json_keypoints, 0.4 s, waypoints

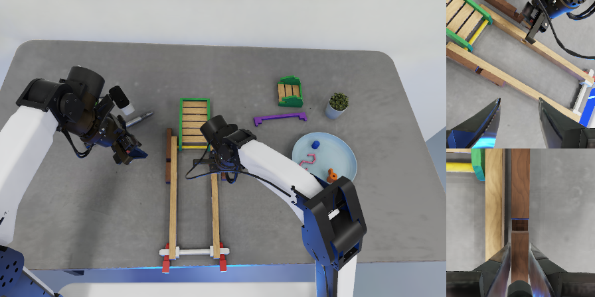R 381 -66 44, 26 2 -97, 5 -100 0, 14. L 336 136 217, 7 -55 -83, -82 -51 27, 35. Camera 3 -1 842, 48 -7 -88, -1 -100 8
{"right": {"points": [349.6, -68.5, 159.6, 379.9, -49.5, 43.8, 381.5, -83.4, 43.7]}, "left": {"points": [327.3, 202.2, 316.1, 313.2, 121.7, 224.0, 358.4, 149.8, 209.2]}}

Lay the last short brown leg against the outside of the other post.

{"right": {"points": [351.1, -68.5, 147.2, 381.9, -57.7, 31.3, 382.7, -77.6, 31.4]}, "left": {"points": [327.0, 202.0, 316.3, 312.5, 121.4, 224.2, 358.8, 149.9, 209.2]}}
